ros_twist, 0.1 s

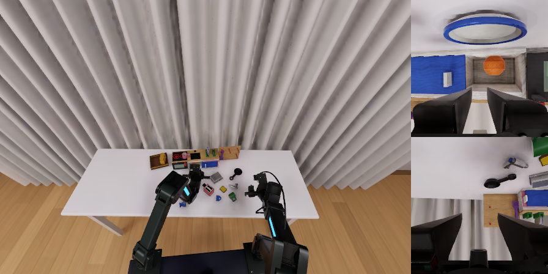R 295 -308 154, 77 1 -64, -1 100 0, 50. L 486 13 63, 95 -13 -30, 14 99 2, 18. Camera -112 -5 1016, 68 -4 -73, -6 -100 0

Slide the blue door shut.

right_twist: {linear: {x: 0.000, y: 0.000, z: 0.000}, angular: {x: 0.00, y: 0.00, z: 0.00}}
right_gripper: {position: 0.051}
left_twist: {linear: {x: -0.001, y: -0.065, z: 0.017}, angular: {x: 0.04, y: 0.33, z: -0.36}}
left_gripper: {position: 0.017}
